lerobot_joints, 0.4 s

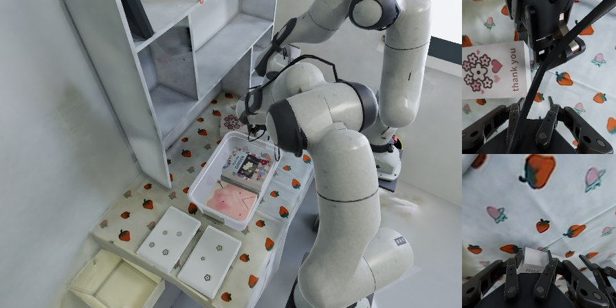R joints 6 18 -9 -142 69 152 61, 469 -300 26, 16 38 -91, -80 60 11, 61. L joints -39 36 -12 -110 16 149 6, 412 -201 36, 7 -6 -100, -93 -36 -5, 57. Camera 153 578 989, 28 -53 -80, -89 -46 0
{"right_j1.pos": 5.9, "right_j2.pos": 18.1, "right_j3.pos": -9.4, "right_j4.pos": -141.9, "right_j5.pos": 69.1, "right_j6.pos": 151.9, "right_j7.pos": 61.2, "right_grip.pos": 69, "left_j1.pos": -39.3, "left_j2.pos": 35.7, "left_j3.pos": -12.2, "left_j4.pos": -109.8, "left_j5.pos": 16.1, "left_j6.pos": 148.9, "left_j7.pos": 6.2, "left_grip.pos": 65}

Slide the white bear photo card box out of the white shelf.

{"right_j1.pos": 9.9, "right_j2.pos": 8.6, "right_j3.pos": -15.2, "right_j4.pos": -152.5, "right_j5.pos": 47.9, "right_j6.pos": 150.2, "right_j7.pos": 86.5, "right_grip.pos": 69, "left_j1.pos": -38.0, "left_j2.pos": 34.2, "left_j3.pos": -17.5, "left_j4.pos": -113.8, "left_j5.pos": 14.9, "left_j6.pos": 152.5, "left_j7.pos": 11.4, "left_grip.pos": 65}
